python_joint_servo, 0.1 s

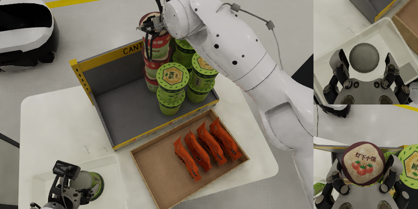R joints 3 -82 24 -45 -26 22 67, 707 -82 402, 69 15 -70, 20 -98 -1, 114. L joints 119 -34 -98 -127 39 -6 -45, 374 267 117, 60 -38 -70, -53 -85 0, 103. Camera 196 63 897, 44 -13 -89, -28 -96 0
right.servo_j([0.058, -1.437, 0.422, -0.782, -0.451, 0.383, 1.166])
right.gripper.move(0.114)
left.servo_j([2.083, -0.597, -1.717, -2.217, 0.689, -0.113, -0.779])
left.gripper.move(0.103)

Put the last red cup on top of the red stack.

right.servo_j([0.056, -1.438, 0.421, -0.781, -0.452, 0.383, 1.167])
right.gripper.move(0.074)
left.servo_j([2.052, -0.597, -1.678, -2.195, 0.702, -0.109, -0.770])
